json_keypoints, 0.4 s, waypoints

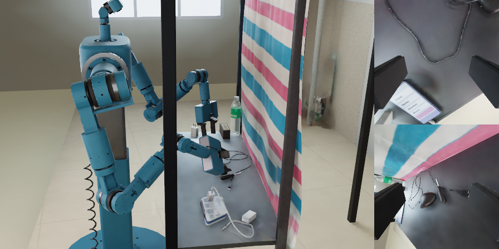R 467 -200 144, 65 56 -51, 2 -69 -72, 72. L 473 210 109, 9 -14 -99, -69 -72 4, 72. Camera 87 -1768 890, 13 93 -34, 99 -14 0
{"right": {"points": [388.2, -267.2, 205.7, 465.6, -168.5, 177.4, 467.8, -232.2, 111.0]}, "left": {"points": [461.5, 227.5, 227.1, 440.8, 177.1, 110.8, 504.5, 243.3, 107.0]}}

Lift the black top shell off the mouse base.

{"right": {"points": [444.3, -201.4, 211.5, 507.7, -93.6, 181.7, 470.3, -131.6, 106.7]}, "left": {"points": [468.6, 134.6, 205.6, 437.9, 87.1, 90.2, 519.4, 129.7, 87.6]}}
